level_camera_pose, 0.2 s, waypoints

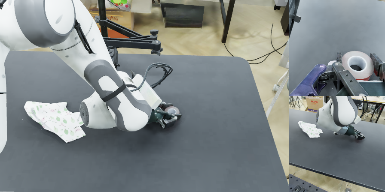R 103 773 691, 79 44 42, 47 0 -88, 52. Camera 794, 0 71 70, 100 0 0
R526693423579544542547500412052

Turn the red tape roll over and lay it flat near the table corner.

R527687421578551536542501409011
